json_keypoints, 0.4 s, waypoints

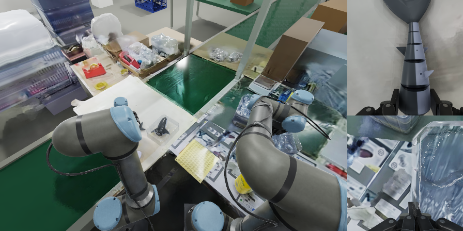R 413 -591 190, 0 0 -100, -7 -100 0, 2. L 487 287 21, -9 11 -99, -80 -61 1, 47. Camera -79 -62 972, 62 2 -78, 4 -100 1
{"right": {"points": [413.2, -590.8, 309.9, 413.5, -579.8, 189.8, 411.9, -602.2, 189.9]}, "left": {"points": [497.6, 274.5, 140.2, 460.5, 267.0, 21.6, 513.6, 307.4, 21.2]}}

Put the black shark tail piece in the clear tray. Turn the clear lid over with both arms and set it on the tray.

{"right": {"points": [413.0, -590.6, 324.5, 413.3, -581.0, 204.5, 411.9, -600.9, 204.5]}, "left": {"points": [494.5, 278.2, 169.2, 476.8, 278.6, 49.8, 497.4, 295.6, 49.8]}}
